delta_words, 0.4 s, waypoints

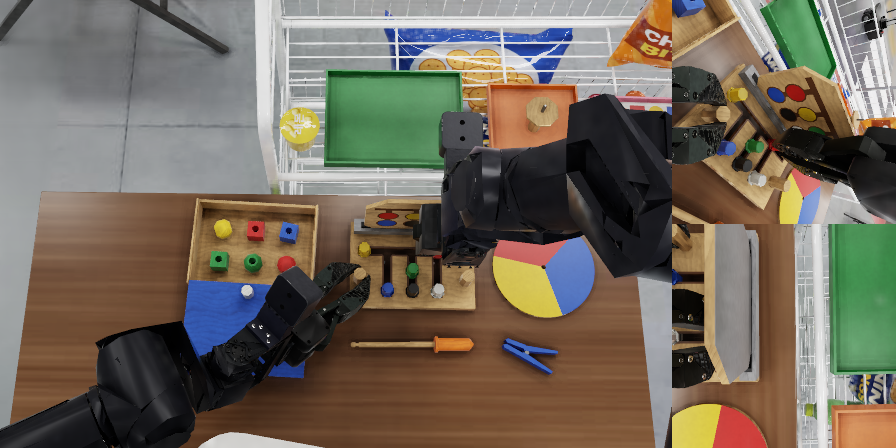R 140 1022 291, 1 99 11, 100 0 -2, 15. L 31 1020 254, 60 55 58, 69 0 -72, 16. Camera 1070, 0 95 31, 100 0 0

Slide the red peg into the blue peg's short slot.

R down 1 away 1 tipaway 0 close 12 L left 4 down 9 near 4 tipnear 1 tipleft 1 close 16
